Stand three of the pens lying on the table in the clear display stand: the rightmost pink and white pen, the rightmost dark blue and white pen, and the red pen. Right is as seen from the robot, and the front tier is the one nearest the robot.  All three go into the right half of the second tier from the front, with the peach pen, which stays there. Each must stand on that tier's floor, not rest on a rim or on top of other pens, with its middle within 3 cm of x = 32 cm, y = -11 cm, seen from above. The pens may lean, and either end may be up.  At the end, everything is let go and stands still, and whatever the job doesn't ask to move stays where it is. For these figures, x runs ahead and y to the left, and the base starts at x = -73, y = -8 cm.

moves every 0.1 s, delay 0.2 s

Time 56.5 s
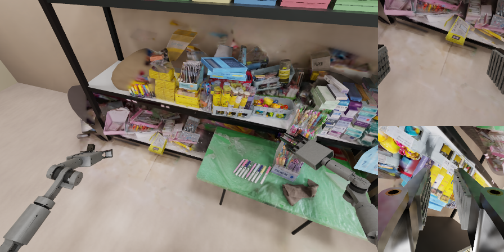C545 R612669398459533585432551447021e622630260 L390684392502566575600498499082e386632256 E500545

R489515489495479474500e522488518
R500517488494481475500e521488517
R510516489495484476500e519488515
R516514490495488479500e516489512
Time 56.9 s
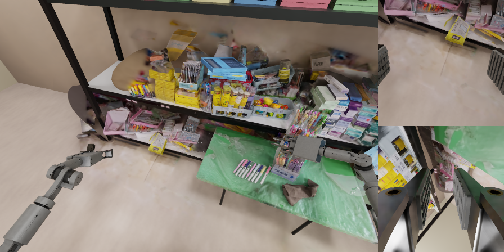C545 R607677392452561563483564425021e633624268 L390684392502566575600498499082e386632256 E500545

R517510491496491483500e512491510
R515507494497493487500e509493507
R509503497498496493500e505496505
R504501500e502499502
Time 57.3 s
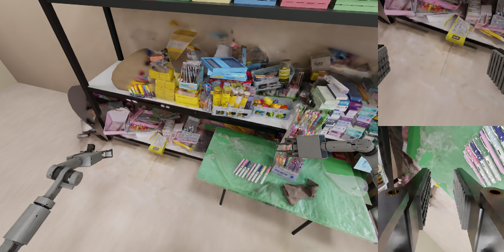C545 R613682389460574553507561421021e637621271 L390684392502566575600498499082e386632256 E500545

R501500501
hold
hold
hold
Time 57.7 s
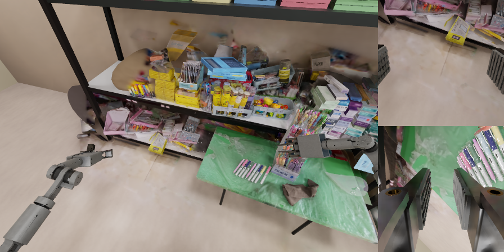C545 R613682389461576552509560421021e638621273 L390684392502566575600498499082e386632256 E500545

R498504498e499501500
R494516494497499497500e496502502
R489531489493497493500e492502507
R483543484491495490500e488503509
R481549481491494487500e485503511
R481552477491492485500e483503512
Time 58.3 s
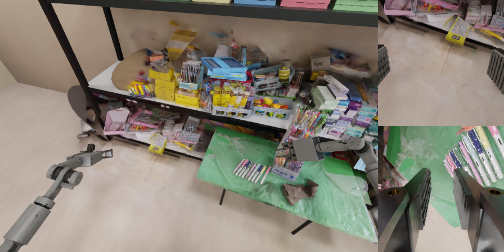C545 R610694384467584544519551416021e635621275 L390684392502566575600498499082e386632256 E500545

R482552475491489482500e481502514
R485548476492488480500e479502516
R489541479494486479500e479501515
R493532485496485479500e479500515
